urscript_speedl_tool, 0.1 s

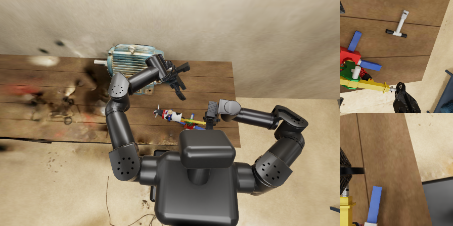R 282 973 214, 25 97 -6, -94 26 23, 10. L 108 913 392, 56 72 -42, -8 -46 -88, 103. Camera 1179, 0 96 29, 100 0 0

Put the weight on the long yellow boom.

speedl(in_tool([-0.014, 0.034, -0.002, -0.06, 0.04, -0.02]), a=5) # right
rq_move(255) # right
speedl(in_tool([0.000, 0.000, 0.000, 0.00, 0.00, 0.00]), a=5) # left
rq_move(0) # left
